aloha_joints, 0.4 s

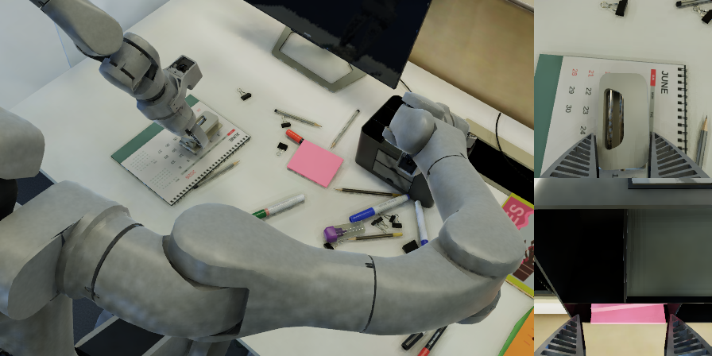R joints -1 -63 -91 -94 -71 13 43, 715 -355 113, 70 -14 -70, 20 98 0, 81. L joints -40 34 147 -120 -147 -4 41, 481 132 47, 34 -4 -94, -12 -99 0, 51. Camera -159 -395 1074, 50 27 -82, 48 -88 1
[-0.696, 0.591, 2.568, -2.095, -2.559, -0.078, 0.716, 0.42, -0.021, -1.105, -1.595, -1.640, -1.246, 0.235, 0.748, 0.67]

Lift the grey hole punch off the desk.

[-0.819, 0.670, 2.618, -2.213, -2.417, -0.037, 0.702, 0.27, 0.009, -1.159, -1.573, -1.730, -1.214, 0.268, 0.799, 0.68]
